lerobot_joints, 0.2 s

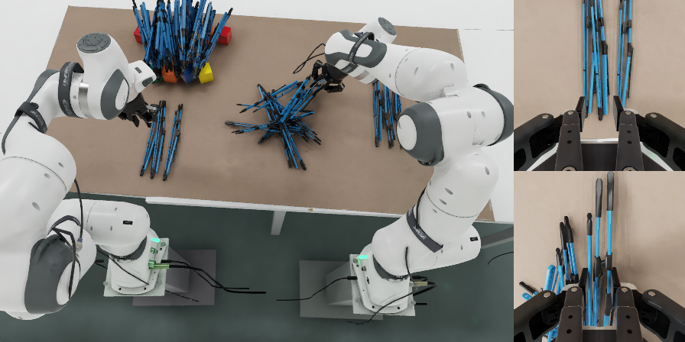R joints 8 20 6 -115 35 137 19, 587 -168 33, 4 44 -90, -50 -77 -40, 25. L joints -5 -43 -6 -156 -5 114 -3, 321 371 170, 0 0 -100, -1 -100 0, 34. Camera -188 -4 1097, 38 2 -93, 7 -100 0
{"right_j1.pos": 8.2, "right_j2.pos": 19.6, "right_j3.pos": 5.9, "right_j4.pos": -115.3, "right_j5.pos": 35.0, "right_j6.pos": 137.4, "right_j7.pos": 19.4, "right_grip.pos": 29, "left_j1.pos": -4.9, "left_j2.pos": -43.0, "left_j3.pos": -5.6, "left_j4.pos": -155.5, "left_j5.pos": -4.5, "left_j6.pos": 113.5, "left_j7.pos": -3.0, "left_grip.pos": 39}

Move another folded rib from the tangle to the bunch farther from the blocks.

{"right_j1.pos": 8.2, "right_j2.pos": 19.6, "right_j3.pos": 5.9, "right_j4.pos": -115.3, "right_j5.pos": 35.0, "right_j6.pos": 137.4, "right_j7.pos": 19.4, "right_grip.pos": 0, "left_j1.pos": -4.9, "left_j2.pos": -43.0, "left_j3.pos": -5.6, "left_j4.pos": -155.5, "left_j5.pos": -4.5, "left_j6.pos": 113.5, "left_j7.pos": -3.0, "left_grip.pos": 38}
